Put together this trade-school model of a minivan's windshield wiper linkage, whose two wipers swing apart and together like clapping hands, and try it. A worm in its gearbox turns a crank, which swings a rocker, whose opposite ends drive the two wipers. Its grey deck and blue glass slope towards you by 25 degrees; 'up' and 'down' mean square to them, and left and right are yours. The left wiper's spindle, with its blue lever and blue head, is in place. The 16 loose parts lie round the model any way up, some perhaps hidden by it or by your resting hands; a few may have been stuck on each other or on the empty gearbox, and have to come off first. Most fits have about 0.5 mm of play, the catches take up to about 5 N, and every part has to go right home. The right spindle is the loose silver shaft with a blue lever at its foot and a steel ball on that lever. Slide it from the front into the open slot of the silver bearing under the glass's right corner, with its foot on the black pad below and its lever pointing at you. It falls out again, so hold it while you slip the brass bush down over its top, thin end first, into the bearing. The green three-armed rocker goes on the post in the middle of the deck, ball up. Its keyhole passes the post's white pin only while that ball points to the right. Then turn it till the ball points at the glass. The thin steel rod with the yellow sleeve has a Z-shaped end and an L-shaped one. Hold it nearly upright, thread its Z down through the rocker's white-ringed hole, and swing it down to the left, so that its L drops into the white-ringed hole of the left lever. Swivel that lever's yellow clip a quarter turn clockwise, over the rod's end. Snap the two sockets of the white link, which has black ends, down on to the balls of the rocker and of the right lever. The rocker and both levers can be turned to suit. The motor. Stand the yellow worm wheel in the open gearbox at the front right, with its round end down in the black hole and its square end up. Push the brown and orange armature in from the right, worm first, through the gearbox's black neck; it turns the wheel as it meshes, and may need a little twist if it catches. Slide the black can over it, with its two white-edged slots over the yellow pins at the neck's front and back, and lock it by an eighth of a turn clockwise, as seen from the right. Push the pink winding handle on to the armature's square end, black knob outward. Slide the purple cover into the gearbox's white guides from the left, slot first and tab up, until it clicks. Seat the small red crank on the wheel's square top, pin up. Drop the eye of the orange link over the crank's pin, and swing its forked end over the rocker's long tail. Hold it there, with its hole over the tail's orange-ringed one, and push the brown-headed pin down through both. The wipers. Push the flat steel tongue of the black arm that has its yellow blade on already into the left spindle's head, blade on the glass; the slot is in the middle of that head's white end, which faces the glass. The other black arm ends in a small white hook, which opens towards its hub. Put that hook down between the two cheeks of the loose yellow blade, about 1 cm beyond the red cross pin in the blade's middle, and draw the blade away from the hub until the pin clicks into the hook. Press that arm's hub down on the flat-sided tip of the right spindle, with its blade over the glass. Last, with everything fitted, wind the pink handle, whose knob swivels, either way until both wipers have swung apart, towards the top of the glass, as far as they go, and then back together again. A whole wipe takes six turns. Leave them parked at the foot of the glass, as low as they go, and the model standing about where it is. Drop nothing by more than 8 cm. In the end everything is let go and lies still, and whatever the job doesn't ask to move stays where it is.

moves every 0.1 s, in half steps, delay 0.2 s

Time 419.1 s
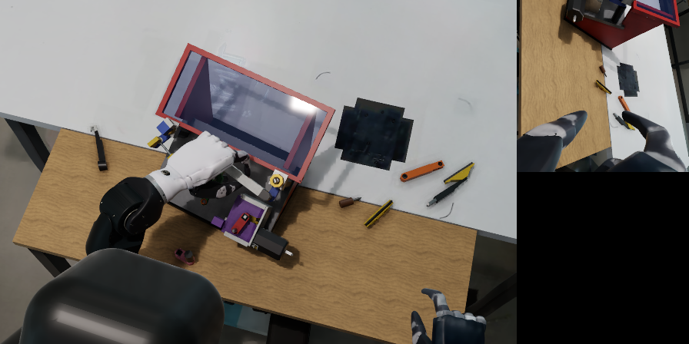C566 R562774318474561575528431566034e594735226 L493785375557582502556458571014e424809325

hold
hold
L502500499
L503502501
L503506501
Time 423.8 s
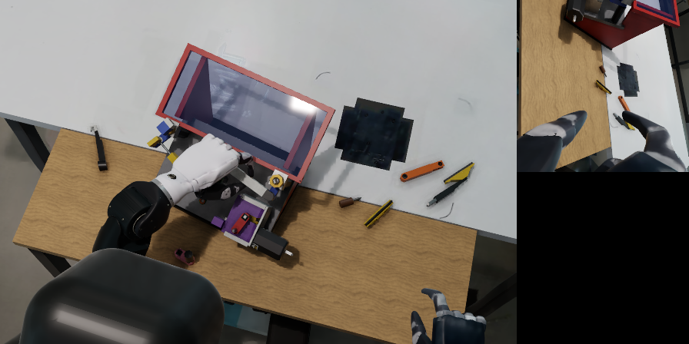C566 R562774318474561575528431566035e594735226 L495789376556583506556458572016e426811322

L503488503503498497505
L503482501
L498476501
L495464498
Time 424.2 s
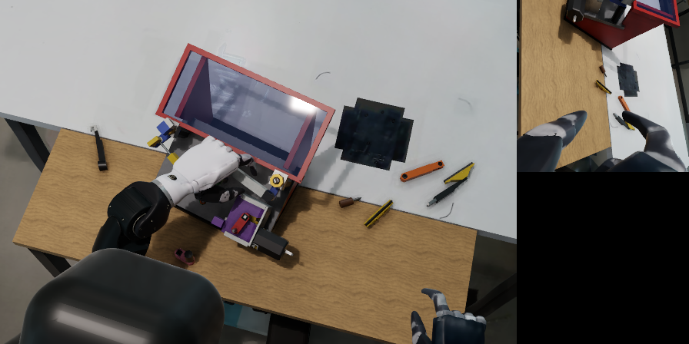C566 R562774318474561575528431566035e594735226 L494791376554584504557460572029e426811322

L494450494507500496500
L497454497509500495500
L501462502508500493500
L501472502506500494500
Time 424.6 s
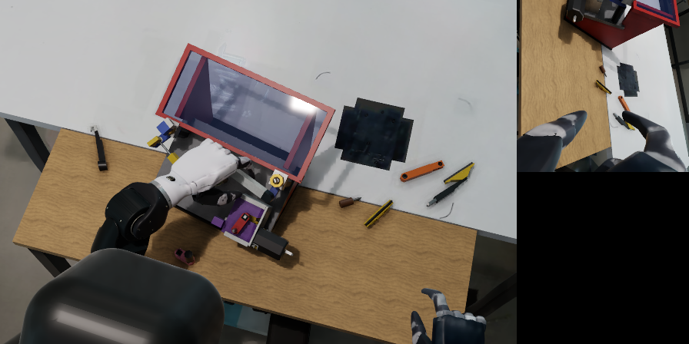C566 R562774318474561575528431566035e594735226 L493790374552585502558463573030e426810322

L501474502506498494500
L501474502506498494500
L503474501506500494500
L501482502
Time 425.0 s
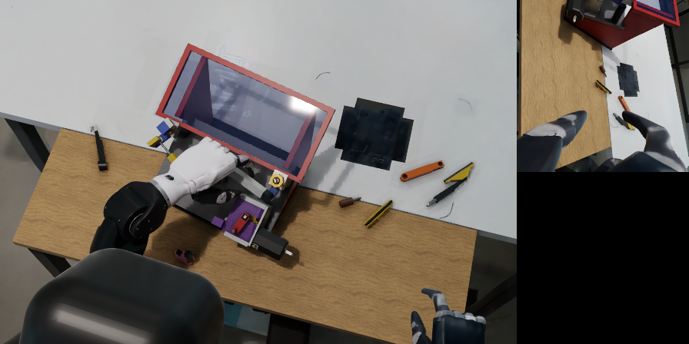C566 R562774318474561575528431566035e594735226 L493789374553585503557462573030e426810323

L501488502
L502492499
L502496499
hold
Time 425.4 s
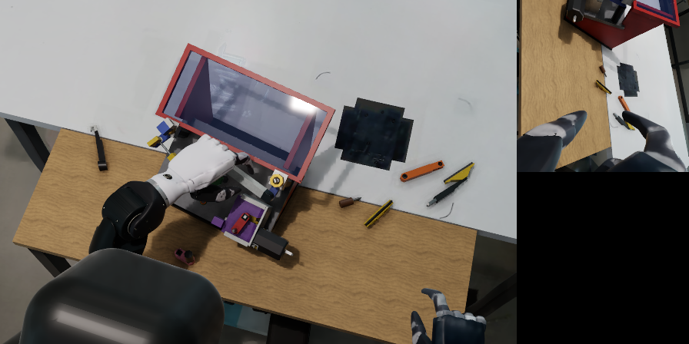C566 R562774318474561575528431566035e594735226 L493787374554584504556460572030e426810323

hold
hold
R504518524498490494490 L475486496500498500500
R510536549497478491490 L452474489501494497500
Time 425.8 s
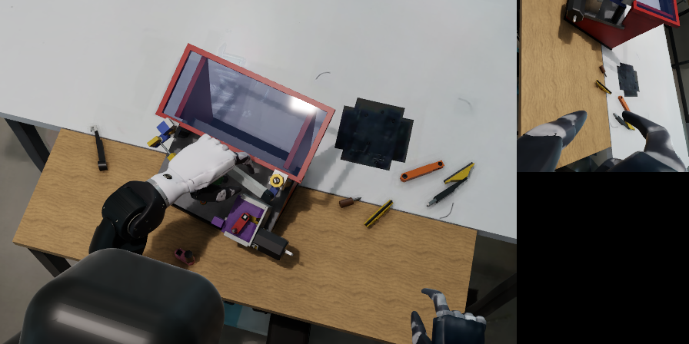C566 R562774318474561575528431566035e594735227 L493786374554584505556459572030e425810324

R507536565498478488500 L430476492502490495507
R498532568497480486500 L424488494502490495507
R487524568498480488500 L423502497501488496505
R483522569496482489500 L422502495501488496500
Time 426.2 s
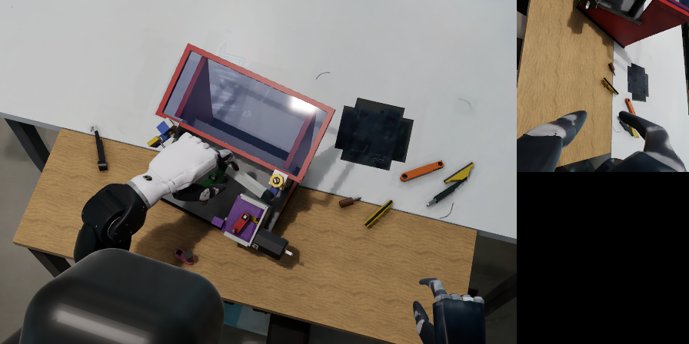C566 R563784327469568566512434574031e595741231 L483780373558581509552455573033e420810323

R478522571495484487500 L420502494501490496500
R474520572495484487500 L420500494501490496500
R470520574493486486500 L418502494499488498500
R468520574490488484500 L419500492501488497500
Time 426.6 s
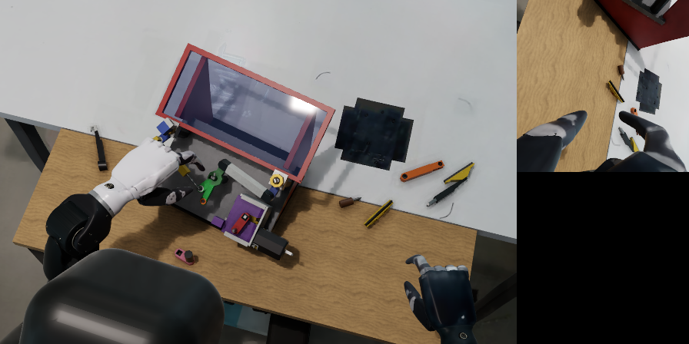C566 R561790336470575558499439579031e596748240 L471779371561579513546452575033e412812320

R466516575491488486500 L420500494501488497500
R468514574491488486500e489538578 L419502492501488496500e428502463
R468516572489490485500e485536579 L419500492501488496500e427500459
R464524567487492487500 L419502492501486497500
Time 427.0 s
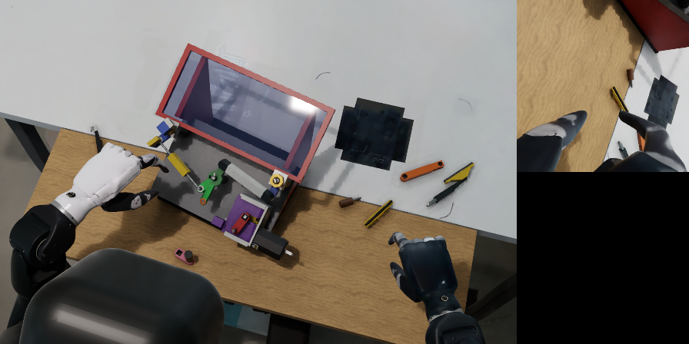C566 R557798347474584547486449585031e595755253 L456777370563576518539450577034e401813315

R461524566485492488500 L421502491501486497500
R464514569485492488500 L420502487501488497500
R466508569487494487500 L420502487502488499500
R466510567485494488500 L420502487502488499500
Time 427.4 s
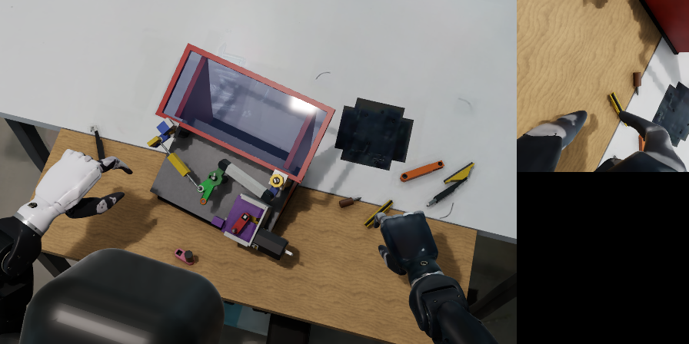C566 R552806359482593532477464591031e592759269 L440776368565572524530446579034e388813306

R468512566483494489500e463512582 L420502487501490497500
R467510564485492488500e459512579 L420502487501488497500
R463518559482492489500 L420504487499488498500
R464520555480492490500 L428506487500490500500
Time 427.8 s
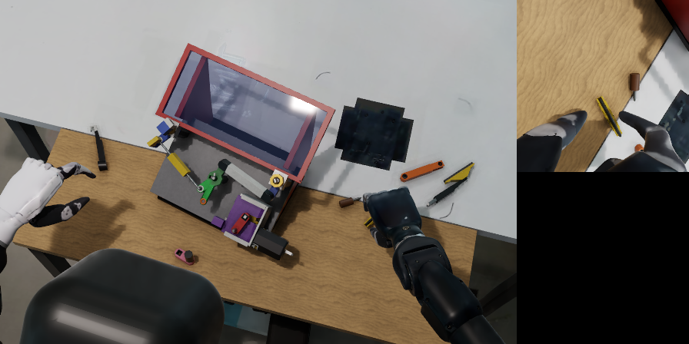C566 R550810368490597520474478594031e587760282 L427774365566569529524443579034e381812298

R467506553484494491500 L435506490500490500500
R470504548487494494500 L462506494500494500500
R474508541490494495500 L485506499
R479510532490496495500 L497504499
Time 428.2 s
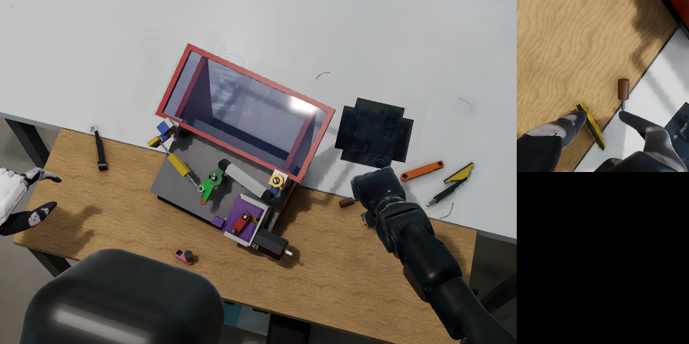C566 R547816376498600506470494595030e580760295 L415774363565568534519442579034e376811290

R481506524493496498500
R484506516
R490510508
R495514504
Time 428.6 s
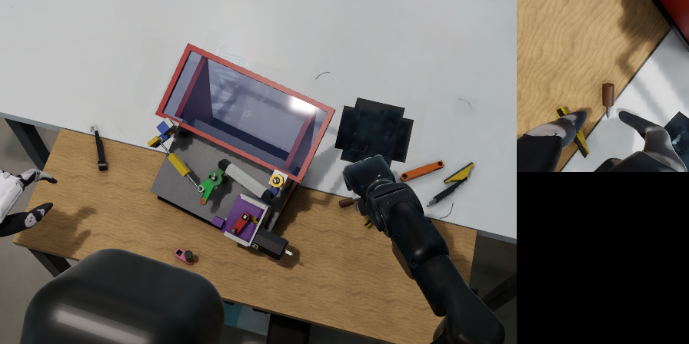C566 R545818381500600499468501595030e574760302 L414774363565568535518442579034e375811288

R497514503
R496518501
R498516501
R498510501
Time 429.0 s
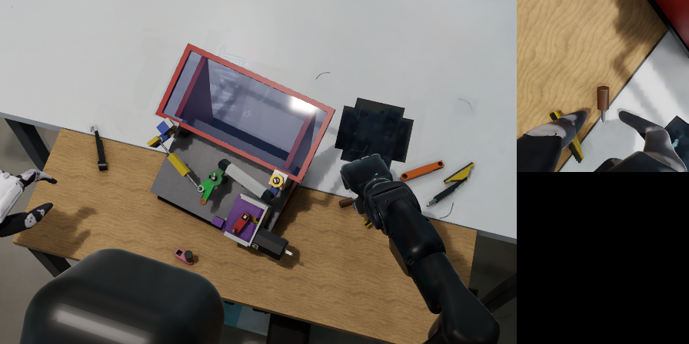C566 R544820382500600499468501595030e573761303 L414774363565568534518442580034e375811288

R498504501
hold
hold
R498508501
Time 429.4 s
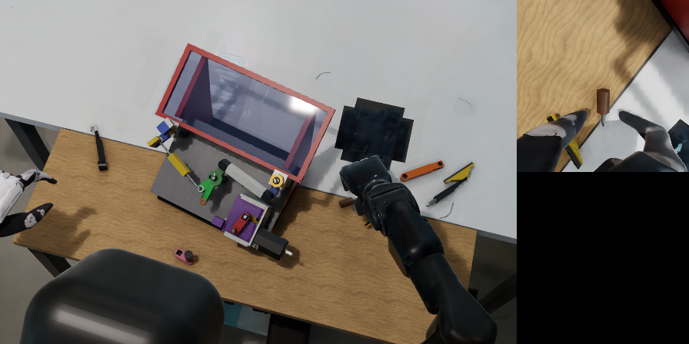C566 R544822382500600499468501595030e572762303 L414774363565568534518442580034e375811288

R498516501
R497520499
R499518498
R497514499
R500512500
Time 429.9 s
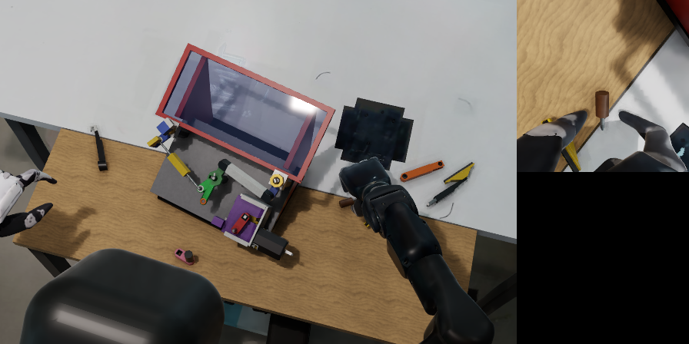C566 R544824382500600499467500595030e571763303 L414774363565568534518442580034e375811288

R498512501
R497510499
R497510499
R500506500
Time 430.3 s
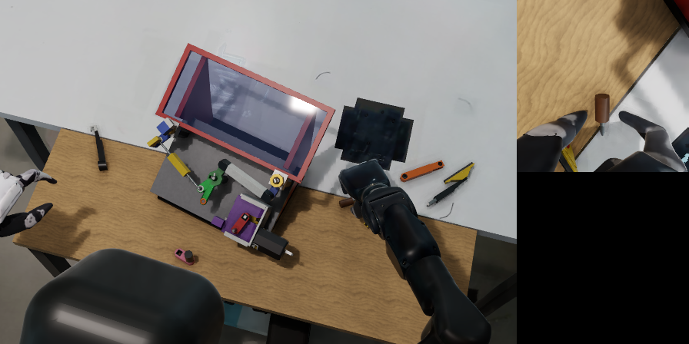C566 R544826382500600499467501595030e571764304 L414774363565568534518442580034e375811288

hold
hold
hold
R498502501502498499492
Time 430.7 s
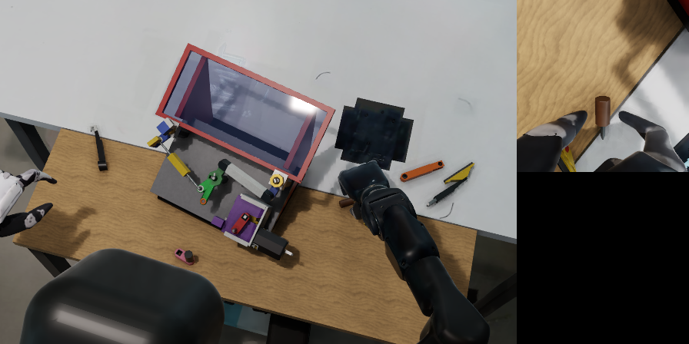C566 R544827382500600499467501595030e571765304 L414774363565568534518442580034e375811288

R498504501502500499492
R499504498500500500493
hold
hold
hold
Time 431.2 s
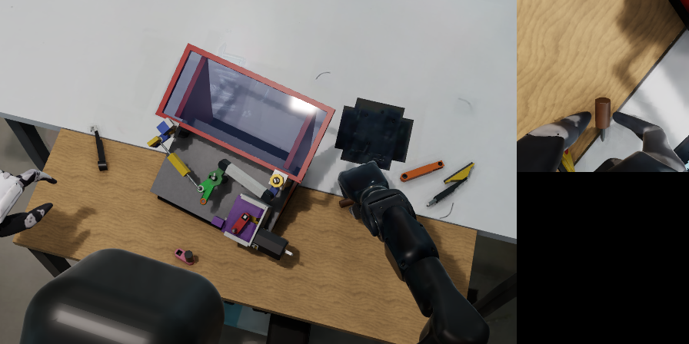C566 R544828382500600500467500594019e571765303 L414774363565568534518442580034e375811288

hold
hold
R500500500500500500485
R500500500500500500485
R500500500500500500492
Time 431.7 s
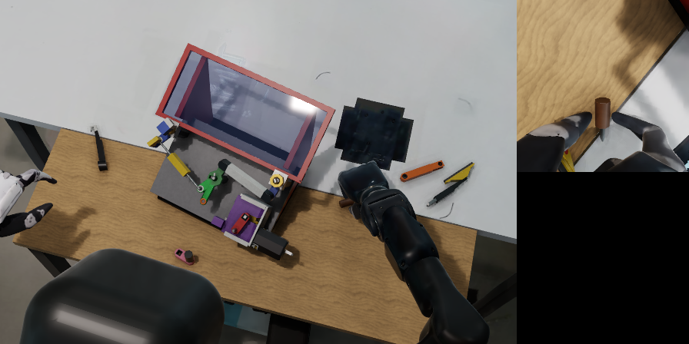C566 R544828382500600500467500594015e571765303 L414774363565568534518442580034e375811288

R500500500500500500492
R500500500500500500492
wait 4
R500490500
R500482500
R500468500
R505458502
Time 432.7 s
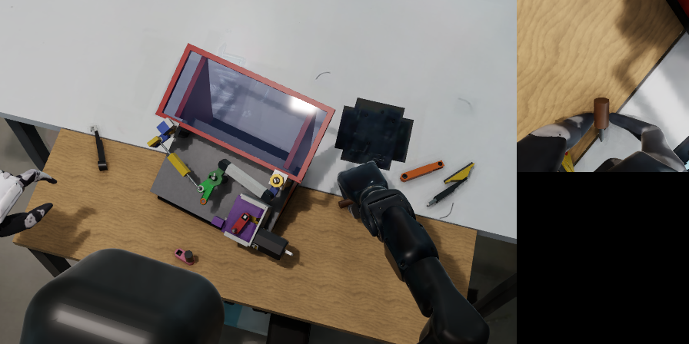C566 R543827382500600500466500594012e571765303 L414774363565568534518442580034e375811288

R506466504
R506482504
R504494501
R504496499
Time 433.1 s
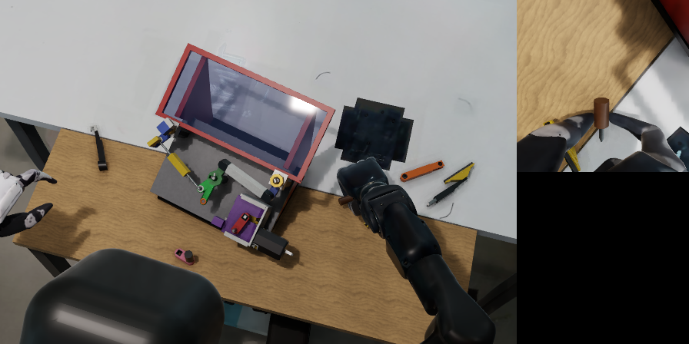C566 R543823382500600500465500594012e572762303 L414774363565568534518442580034e375811288

R504496499
R502496499
hold
hold
hold
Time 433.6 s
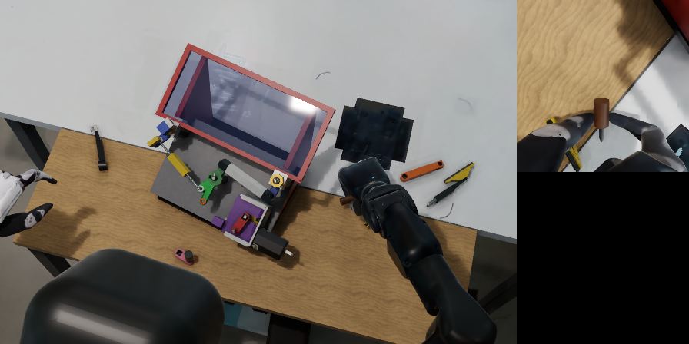C566 R543822382500600499466501594012e572762303 L414774363565568534518442580034e375811289

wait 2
R495478491501500504492 L529492499503510503493
R489458480503500509492 L558482495507520508493
R497466486504500505492 L547486497504516507500
R502474482506498511492 L550482498507516508500
R494468475509496520492 L561480498507520508500
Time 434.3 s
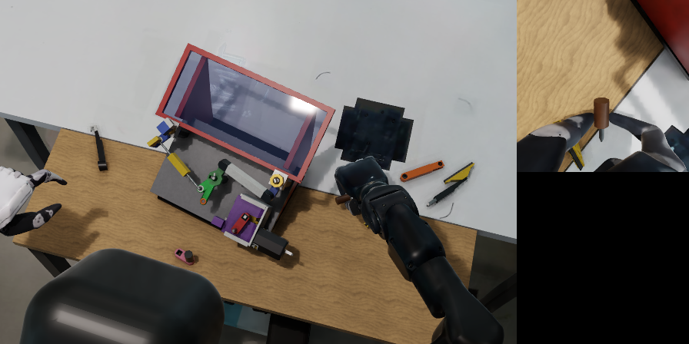C566 R541817380496600501466498594012e575761301 L419773362565569531525441577033e375810292

R495470472509496520492 L564478497510522509500e493482555
R495476468505496520492 L566474496510522509500e493478560
R487470468506494523492 L570476495510524511500
R487470473507494521492 L566474496510524509500
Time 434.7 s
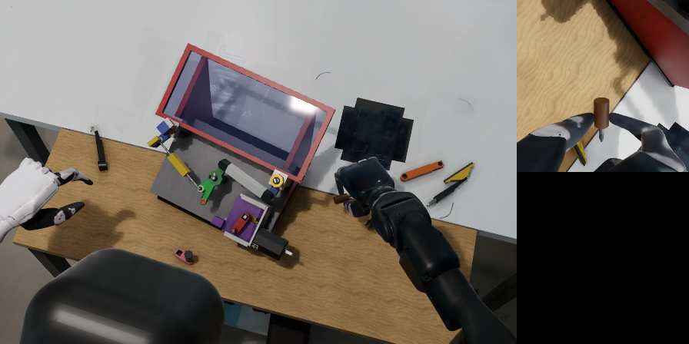C566 R538809376481598506465487593012e580760295 L431770361565572524540440569033e375808302

R486472471507492521492 L567474498510524509500
R482468472508492523492 L571472499510524509500
R483472476507492521492 L567474498510522509500e512466572
R481474477505492521492 L567472498511522509500e512462572
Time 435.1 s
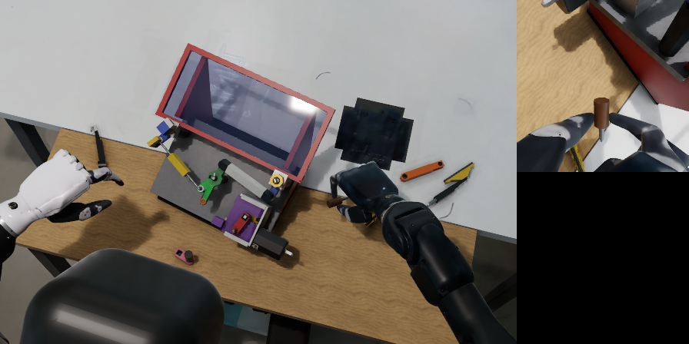C566 R534802372467594510463477590012e583760290 L443766360564575518553440559033e376804313

R475470477505490521492 L569474498512524511500
R475470481506490519492 L567474498510522509500
R471470482507490521492e500518487 L567472498510522509500
R466466482506488523492e497522491 L573472496510524509500e535452572
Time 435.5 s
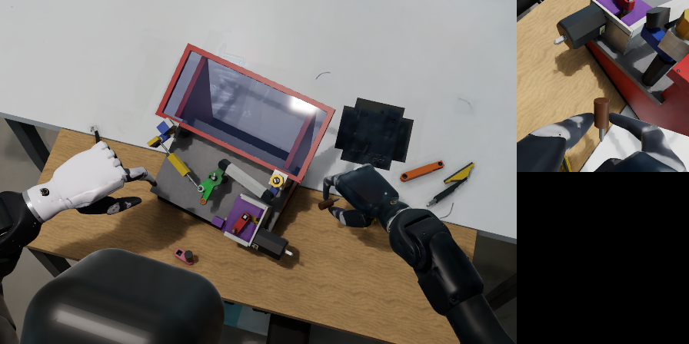C566 R529794368451587512461466586012e585761286 L457762359561578512567441545033e381797328

R464474483503486522492 L569472498511524507500e531452566
R456474483503486520492 L569472498511524509500
R449466486503484522492 L571474497510524511500
R452464489505486521492 L565474493510522509500
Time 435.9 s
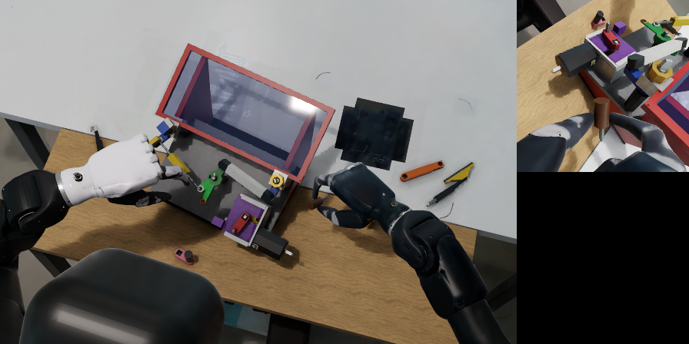C566 R523787366440579511460458581012e585763285 L468758358558581508575443533033e387791339

R448464490505484520492 L557480493508518506500e533458542
R442462490503482520492 L553488495508518506500e526462533
R440460491502482518492 L547496495506516506500
R437460494501484516492 L535506498503508503500
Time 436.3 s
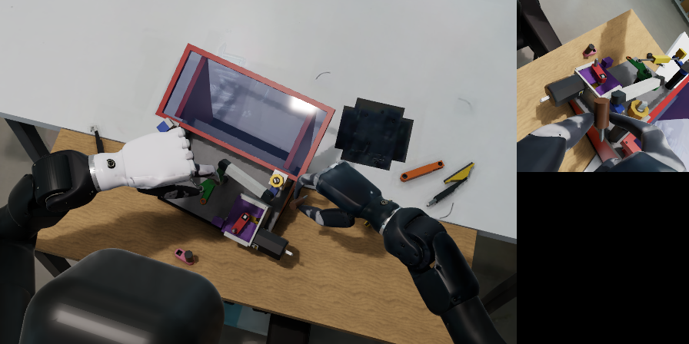C566 R514780363428569506459451576012e583765287 L480755358554584504582446519033e395784347

R434460493501484516492e469522532 L528516497
R439462493501484515492e467524532 L520522497
R442474490498484513492 L512514498
R451484491499488509492 L506508500
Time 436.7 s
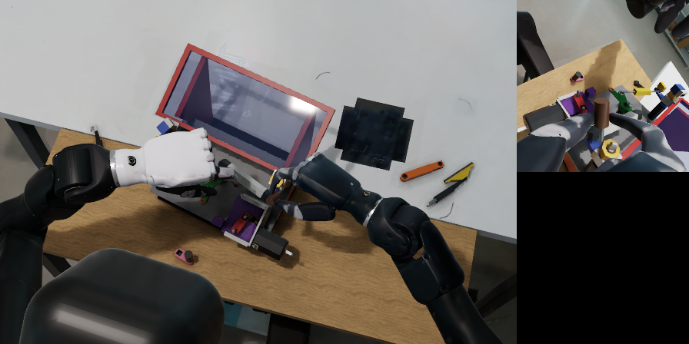C566 R504771362421561500457445571012e579767292 L486756357553585504584447513033e399782350

R461484496500492506492 L504502501
R470484498499492504492
R474486498498494505492
R478490499499494503492e479516513
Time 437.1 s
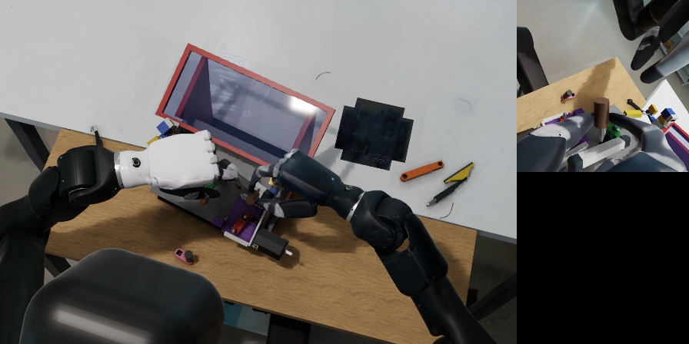C566 R496767361417556493455443569012e575769296 L487757357553585503584447513033e400783349

R483492499499494503492e479518512
R480498498498496505492
R480502496497496503492
R482498498
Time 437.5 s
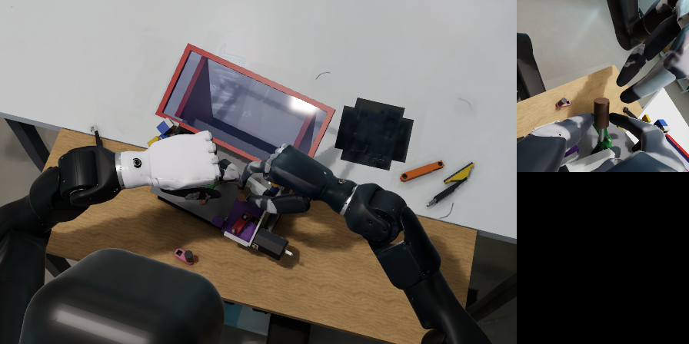C566 R493764361417555490454442567012e572770298 L487757357553585503584447513033e400783349

R489498499
R494500500
R496500499
hold
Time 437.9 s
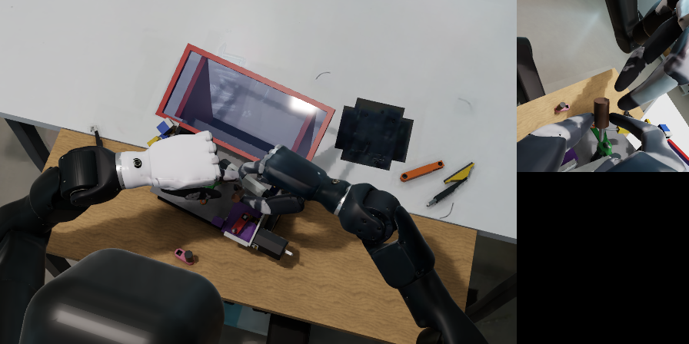C566 R491764361416554489454443568012e571771299 L487757357553585504584447513033e400783349

hold
L504508501
L508514499
L508512497
L508512497
L508512499502502499500
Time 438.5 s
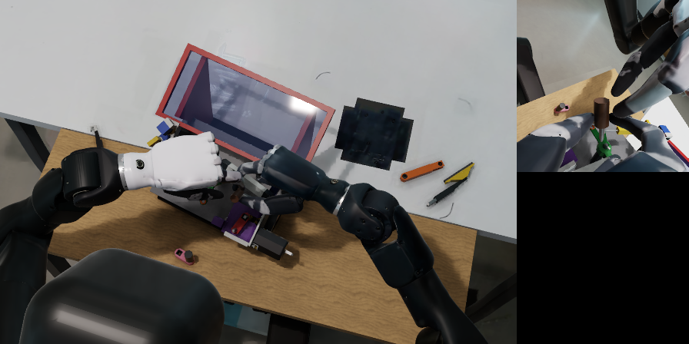C566 R491764360416554488454443568012e571771299 L488759357553585504584447513032e400784349

L508514499
L506514500
L506512500
L506510498
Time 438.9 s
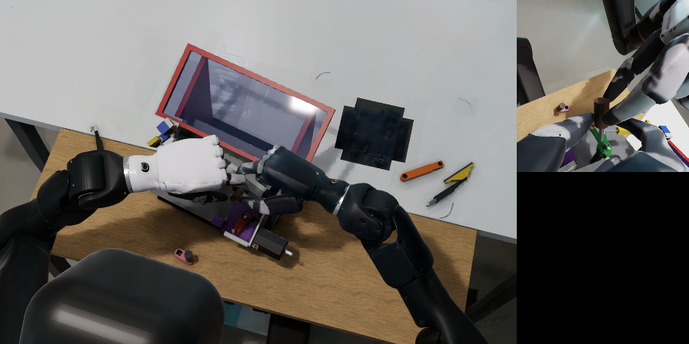C566 R491764360416554488454443568012e571771299 L490761357553585504584447512032e401785348

L506510498
L504506499
hold
hold
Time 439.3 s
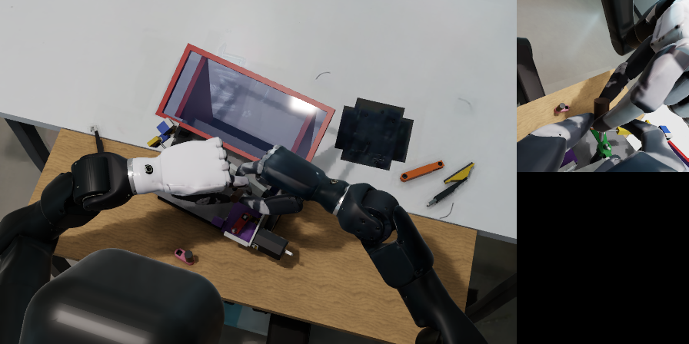C566 R491764360416554488454443568012e571771299 L491762357553585504584447512032e402786348

hold
L498502501
L496502501
L496500499
L496500499
L496500499500500500485
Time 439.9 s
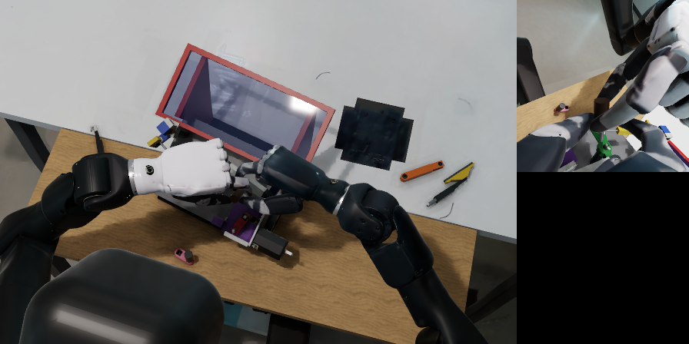C566 R491764360416554488454443568012e571771299 L491763357553585504584447512032e402787347

L496500501500500500485
L498500501500500500494
hold
hold
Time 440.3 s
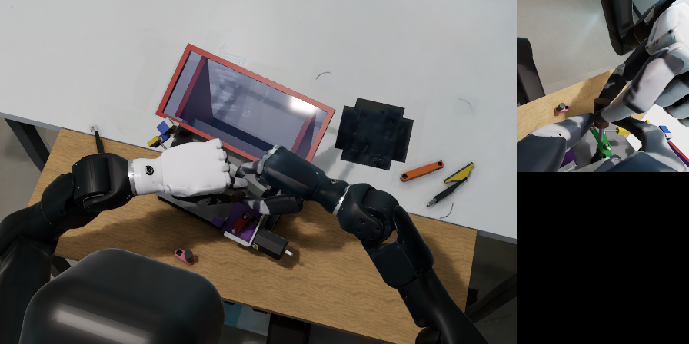C566 R491764360416554488454443568012e571771299 L491763357553585504584447512017e402787347

hold
L498498501500500500485
L498498501500500500485
L498498501500500500492
L500498500500500500492
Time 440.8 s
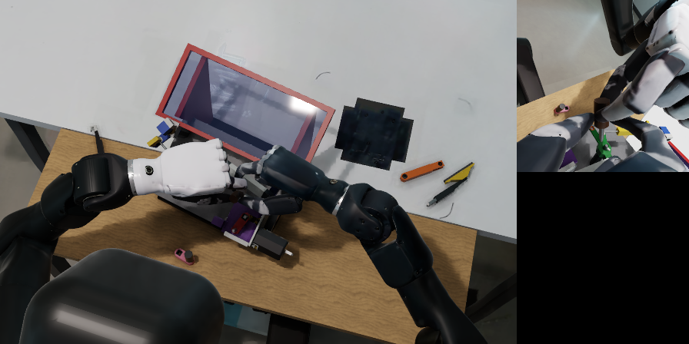C566 R490764360416554488454443567012e571771299 L490763357553585504584447512012e402787347

L500498500500500500492
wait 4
R500500500498498501525
R500500500498498501525
R501500502500500500514
hold
hold
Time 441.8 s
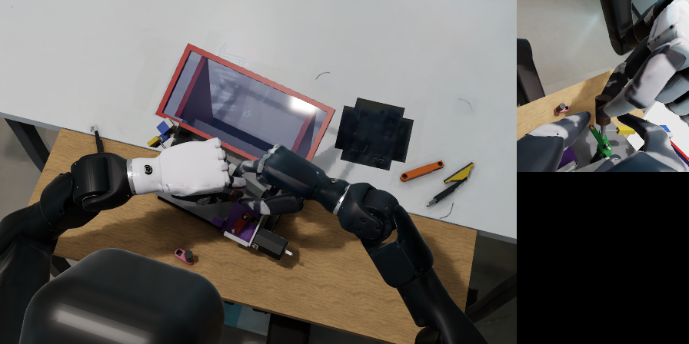C566 R491765361416553488454443568026e571771300 L490763357553585504584447512012e402787347

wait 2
R509494501
R516490503
R528484503
R538478506
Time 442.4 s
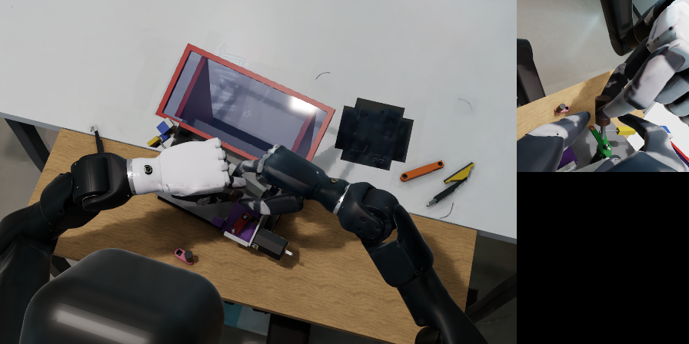C566 R491764361416553487454443568026e571771300 L490763357553585504584447512012e402787347

R529484505e505498496
R514494504e499504498
R500506500
R497510499
